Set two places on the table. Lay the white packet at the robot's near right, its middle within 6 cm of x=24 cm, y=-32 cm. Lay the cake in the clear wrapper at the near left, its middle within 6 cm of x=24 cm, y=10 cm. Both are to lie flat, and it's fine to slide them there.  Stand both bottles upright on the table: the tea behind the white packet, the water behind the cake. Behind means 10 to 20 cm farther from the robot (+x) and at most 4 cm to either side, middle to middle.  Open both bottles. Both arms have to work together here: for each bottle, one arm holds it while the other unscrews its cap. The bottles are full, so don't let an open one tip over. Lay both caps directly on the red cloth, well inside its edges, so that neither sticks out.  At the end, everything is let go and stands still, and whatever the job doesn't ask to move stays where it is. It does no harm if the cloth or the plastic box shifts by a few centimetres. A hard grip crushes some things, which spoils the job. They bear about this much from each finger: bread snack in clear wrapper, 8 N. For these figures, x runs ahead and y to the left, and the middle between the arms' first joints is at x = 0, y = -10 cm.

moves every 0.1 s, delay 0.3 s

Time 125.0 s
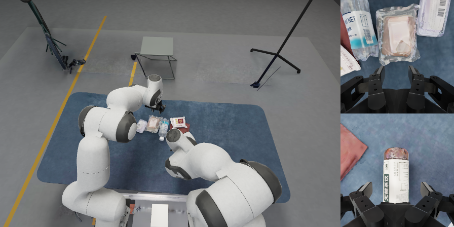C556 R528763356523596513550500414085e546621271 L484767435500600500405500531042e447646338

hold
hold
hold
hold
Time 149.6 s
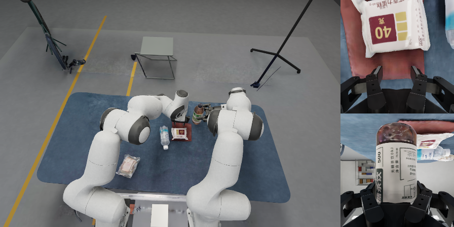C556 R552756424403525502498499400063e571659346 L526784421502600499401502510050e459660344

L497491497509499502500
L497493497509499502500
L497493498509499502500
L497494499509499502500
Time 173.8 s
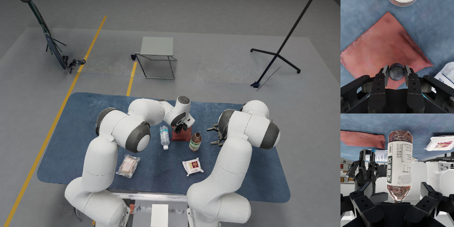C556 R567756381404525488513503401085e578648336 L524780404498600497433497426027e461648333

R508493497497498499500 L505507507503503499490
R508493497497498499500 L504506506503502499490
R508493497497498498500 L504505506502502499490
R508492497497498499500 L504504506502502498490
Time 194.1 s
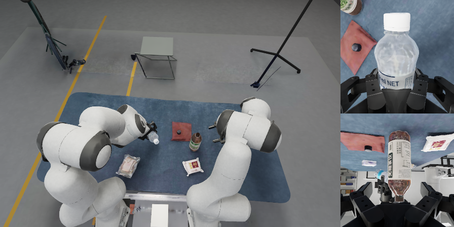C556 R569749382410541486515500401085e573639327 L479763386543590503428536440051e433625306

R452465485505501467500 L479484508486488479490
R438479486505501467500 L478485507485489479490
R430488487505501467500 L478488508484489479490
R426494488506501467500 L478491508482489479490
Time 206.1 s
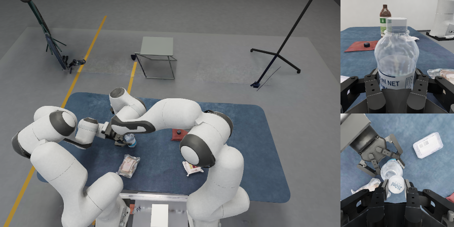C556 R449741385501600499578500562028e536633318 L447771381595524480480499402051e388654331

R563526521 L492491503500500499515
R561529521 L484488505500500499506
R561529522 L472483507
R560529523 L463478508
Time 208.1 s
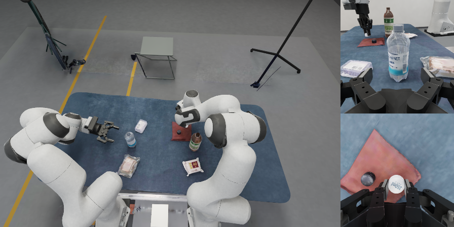C556 R537779414501600498579501561028e562639331 L423766387595527482481502402085e383654327

R497512511 L503487500
R497511510 L503492501
R498509510 L504496501
R498508509 L504498501
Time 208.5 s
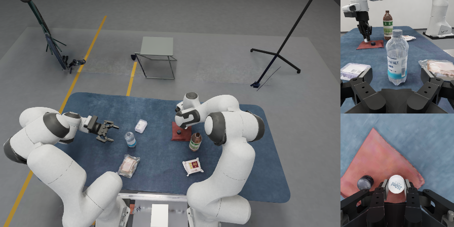C556 R536783414500600498578502562028e563642334 L423762386595526481480500402085e384653326

R498508509503501500516 L504498501
R497507509503501500516 L504499501
R498508509503501500516 L504499501
R498508508502501499509 L504499501
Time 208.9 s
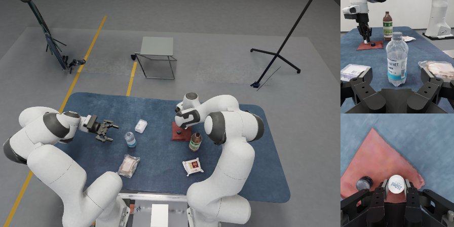C556 R536784414500600498578502562028e563643334 L423761387595526481480500402085e384652326

R498508508 L504499501
R498507508 L504499501
R498507508 L504499501
R498507508 L504499501
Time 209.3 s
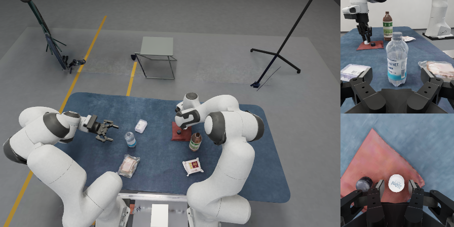C556 R536784415499600498578502562044e563643334 L423761386595526480480500402085e384652326

R498507508 L503499501
R498507508 L502500501
R498507507
R498505505
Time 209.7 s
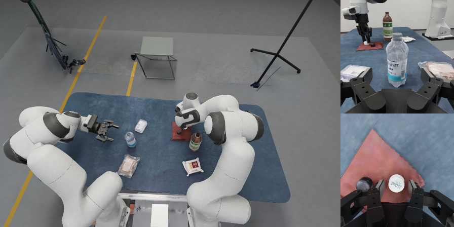C556 R536784415500600498578502562044e563643334 L423761387595525480479500402085e384652326

R499488503
R500471503
R506452506501500500516
R513436505500500501516
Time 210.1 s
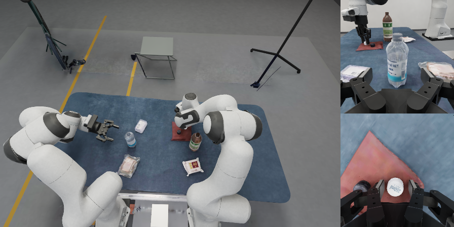C556 R536785416500600499578500562044e562644335 L423761387595525480479500402085e384652326

R518432504499500501513
R521435501
R517450497
R511464494
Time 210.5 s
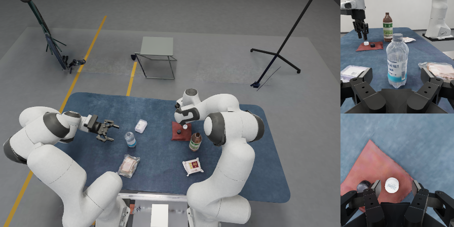C556 R537775420500600501579499561058e562640332 L424761387595525480480500402085e384652326

R505479491497498501500
R501489490497498501500
R500494490497498501500
R500496490497498501500
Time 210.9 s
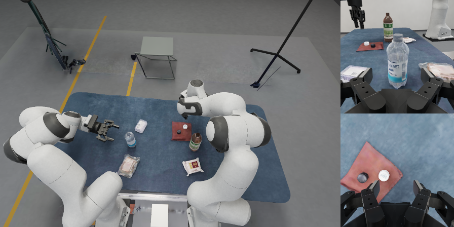C556 R542761423501600502580498560060e562635325 L424761387595525481480500402085e384652326

R500495490497498501500
R501495491498498502500
R500495491498498502500
R501495491498498502500
R500495491498499501500
R500495491498499501500
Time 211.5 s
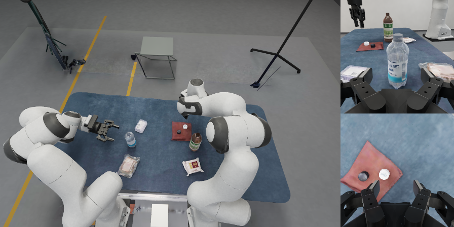C556 R542760423501600502579498561060e562634324 L424761387595525481480500402085e384652326

R500495491498499501500
R500495491498499501500
R500495491498499501500
R501495492
R502496493
R502497494
R502499495
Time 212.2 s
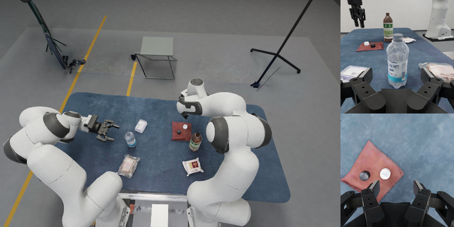C556 R542760422501600501579498561060e562634324 L424761387595524481480500402085e384652326

R501500495
R501500495
R501500495
R501500495
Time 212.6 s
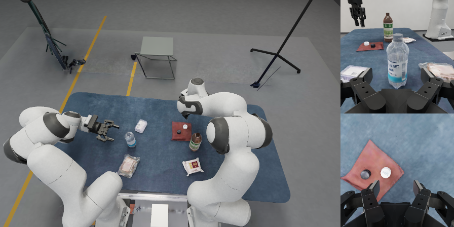C556 R542759422501600501579499561060e562634323 L424761387595524481480500402085e384652326

R501500496
R501500497
hold
hold
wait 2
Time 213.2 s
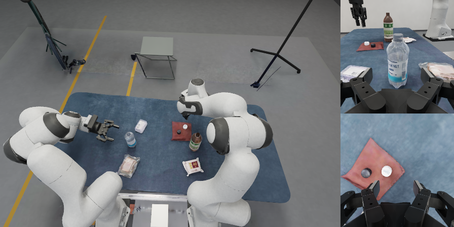C556 R542759420501600500579500562060e562633322 L424761387595525481480500402085e384652326

hold
hold
hold
hold
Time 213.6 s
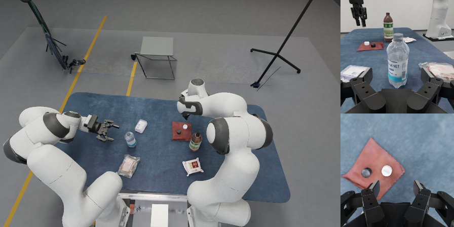C556 R542759420501600500579500562060e562633322 L424761387595525481480500402085e384652326

hold
hold
hold
hold
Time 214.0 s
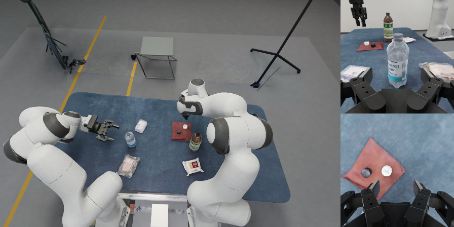C556 R542759420501600500579500562060e562633322 L424761387595525481480500402085e384652326

hold
hold
hold
hold
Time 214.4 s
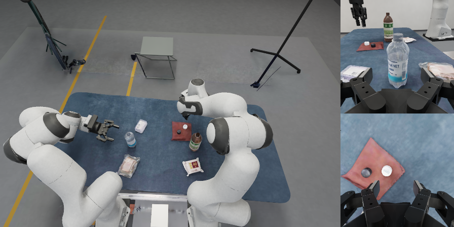C556 R542759420501600500579500562060e562633322 L424761387595525481480500402085e384652326

done
